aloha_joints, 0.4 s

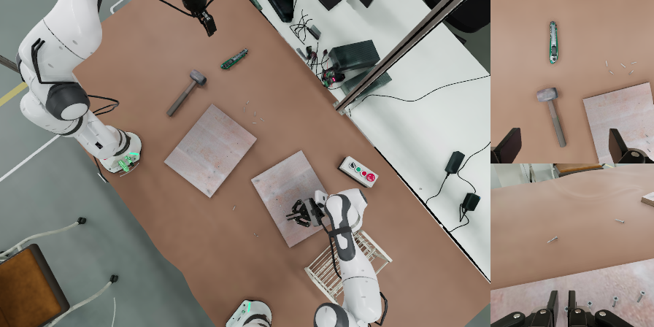R joints -15 55 39 -91 3 93 -136, 421 -255 65, -78 25 -57, 34 94 -5, 15. L joints 4 3 -7 -80 -3 85 -1, 565 505 507, 2 -5 -100, -2 -100 5, 88. Camera 325 -31 1357, 7 9 -99, 78 -62 0
[0.072, 0.056, -0.125, -1.404, -0.053, 1.482, -0.011, 1.00, -0.262, 0.960, 0.684, -1.597, 0.046, 1.631, -2.369, 0.16]

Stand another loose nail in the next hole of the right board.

[0.072, 0.056, -0.125, -1.404, -0.053, 1.482, -0.011, 1.00, -0.199, 0.592, 0.692, -2.019, 0.008, 1.971, -2.021, 0.17]
